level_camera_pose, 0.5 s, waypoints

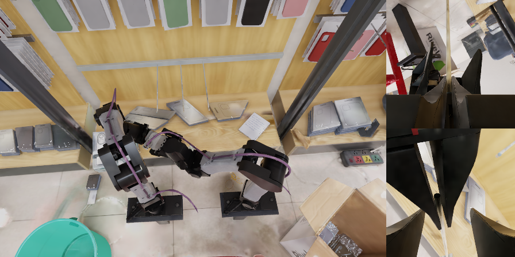R -143 858 423, -63 31 72, 55 -48 69, 59. L -155 835 407, 64 76 14, 31 -43 85, 5. Camera 1282, -2 88 48, 100 2 0
R464714356437531572555452569059 L461709352564576514531457585005

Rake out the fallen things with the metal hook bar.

R468721355438533571553452570059 L461709352564576514531457585000
